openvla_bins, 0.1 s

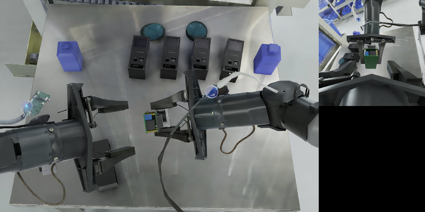R 2 24 632, -89 11 44, -14 -99 -4, 34. L -60 38 543, 77 -13 63, 15 99 2, 59. Camera 712, 2 -41 -91

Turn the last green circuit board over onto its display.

128 128 128 128 128 128 0 132 125 131 128 131 127 180
